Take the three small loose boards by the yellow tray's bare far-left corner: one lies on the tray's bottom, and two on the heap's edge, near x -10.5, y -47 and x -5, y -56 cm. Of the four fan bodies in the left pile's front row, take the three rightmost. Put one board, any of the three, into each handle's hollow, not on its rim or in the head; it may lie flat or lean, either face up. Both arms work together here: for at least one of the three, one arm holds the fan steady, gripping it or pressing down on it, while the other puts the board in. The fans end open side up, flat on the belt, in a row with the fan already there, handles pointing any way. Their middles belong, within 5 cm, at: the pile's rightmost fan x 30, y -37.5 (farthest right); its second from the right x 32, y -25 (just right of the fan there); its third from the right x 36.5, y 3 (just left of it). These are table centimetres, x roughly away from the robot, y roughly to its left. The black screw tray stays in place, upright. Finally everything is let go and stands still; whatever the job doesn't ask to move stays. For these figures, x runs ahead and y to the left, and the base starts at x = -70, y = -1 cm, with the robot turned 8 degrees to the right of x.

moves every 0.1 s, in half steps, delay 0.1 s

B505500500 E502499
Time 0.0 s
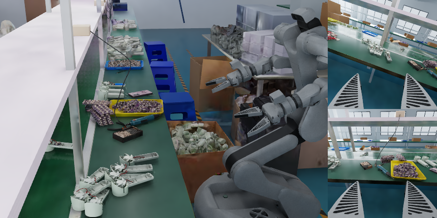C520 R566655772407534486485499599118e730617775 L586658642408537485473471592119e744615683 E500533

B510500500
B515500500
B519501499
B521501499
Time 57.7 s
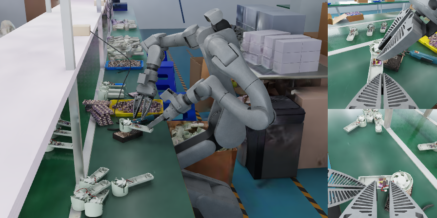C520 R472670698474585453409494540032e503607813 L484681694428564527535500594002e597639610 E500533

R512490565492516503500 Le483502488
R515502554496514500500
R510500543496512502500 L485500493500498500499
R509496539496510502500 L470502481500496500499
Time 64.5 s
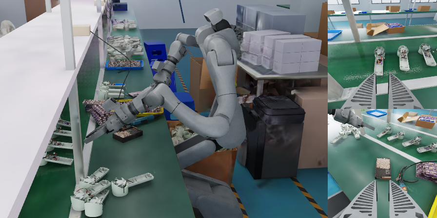C520 R483664737453573451428501569032e586612823 L416675642418557502504502600033e557644604 E500533

done
